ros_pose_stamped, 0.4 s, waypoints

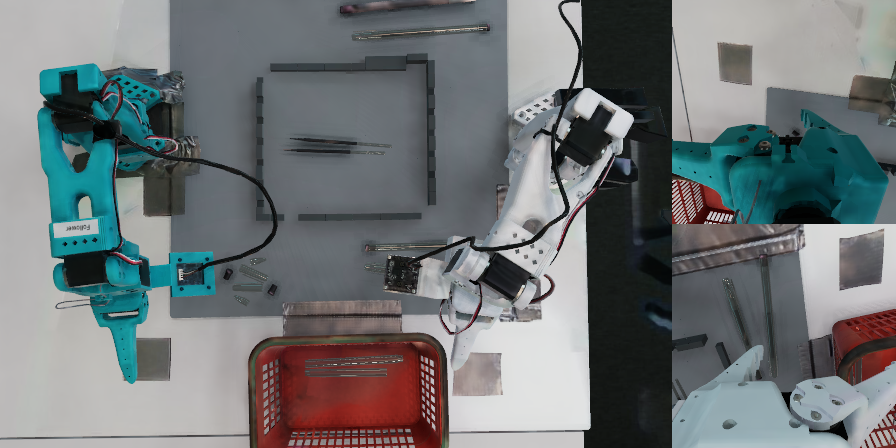R -172 -136 103, -9 6 -99, -99 11 9, 84. L -190 195 106, -13 0 -99, 98 14 -13, 104. Camera -117 -19 865, 1 2 -100, 5 -100 -2
right_pose: {position: {x: -0.1719, y: -0.1359, z: 0.1033}, orientation: {x: 0.663, y: -0.746, z: -0.051, w: 0.014}}
right_gripper: {position: 0.0839}
left_pose: {position: {x: -0.1896, y: 0.1953, z: 0.1056}, orientation: {x: -0.655, y: -0.753, z: 0.042, w: 0.051}}
left_gripper: {position: 0.1043}

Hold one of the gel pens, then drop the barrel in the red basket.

right_pose: {position: {x: -0.1352, y: -0.0973, z: 0.0485}, orientation: {x: 0.739, y: -0.673, z: -0.033, w: -0.004}}
right_gripper: {position: 0.0203}
left_pose: {position: {x: -0.1611, y: 0.1607, z: 0.0963}, orientation: {x: -0.563, y: -0.816, z: 0.101, w: 0.083}}
left_gripper: {position: 0.0835}
